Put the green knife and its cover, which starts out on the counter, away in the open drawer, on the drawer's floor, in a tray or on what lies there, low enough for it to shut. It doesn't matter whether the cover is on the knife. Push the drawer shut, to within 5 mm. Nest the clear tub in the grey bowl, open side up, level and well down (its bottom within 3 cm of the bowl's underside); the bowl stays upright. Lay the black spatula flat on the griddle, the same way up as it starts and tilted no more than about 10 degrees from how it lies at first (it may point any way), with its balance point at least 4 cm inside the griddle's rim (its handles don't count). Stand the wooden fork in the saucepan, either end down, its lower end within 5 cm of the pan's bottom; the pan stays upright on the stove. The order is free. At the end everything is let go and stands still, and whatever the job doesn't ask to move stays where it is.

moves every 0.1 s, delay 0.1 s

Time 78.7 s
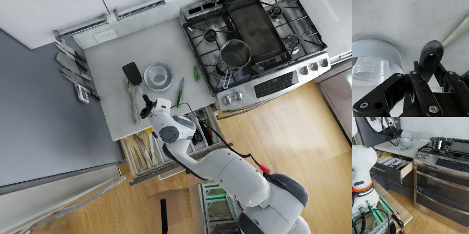C579 R464725309468577555413500450028e568637206

R502499499
R502501499
R502501499
R501501499
R501501499
R501501499
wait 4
R507499502
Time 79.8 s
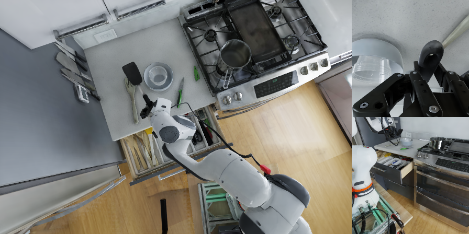C579 R464725309468577555413500450028e569637206

R514497506500501500490
R526493512
R536490515500502501490
R549487521500503501490
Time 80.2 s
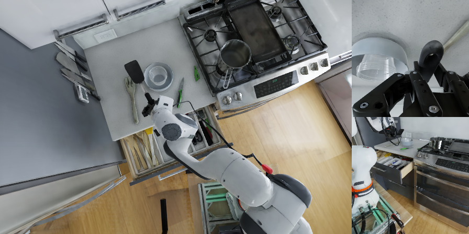C579 R469723313469577556413500451028e571636206

R557484524501503501490
R566481527501503501490
R570480529501503501490
R572479530501503501490
